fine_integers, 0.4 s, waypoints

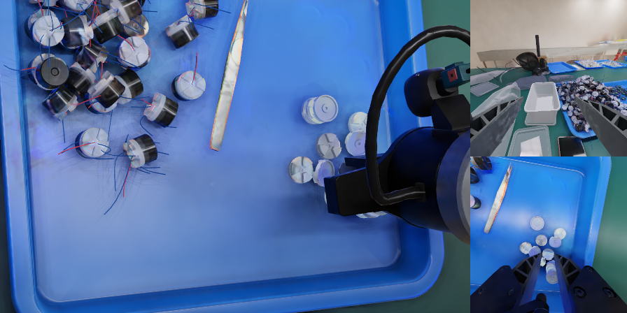R 209 -232 23, 13 -4 -99, 17 -98 6, 18. L 360 208 197, 96 -10 -26, -11 -99 -2, 83. Camera 157 207 726, 8 -43 -90, -3 -90 43
20870,-23203,2349,30755,2718,1911,1821,35989,20829,19737,24526,-1545,18726,8260

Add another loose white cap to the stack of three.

24709,-21468,5647,31765,2754,-1932,512,35989,20828,19737,24526,-1545,18726,8260
